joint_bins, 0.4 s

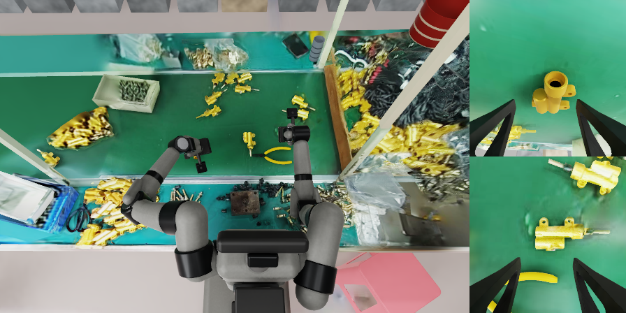R joints -13 0 0 -98 4 78 0, 586 -172 77, 53 4 -85, 6 -100 -1, 62. L joints -30 46 -36 -93 -77 -39 -54, 517 239 40, 36 9 -93, -29 96 -1, 72. Camera -114 44 1196, 46 2 -89, 2 -100 -1

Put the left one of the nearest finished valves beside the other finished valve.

128 129 128 128 130 128 129 177 126 155 139 104 153 120 119 207
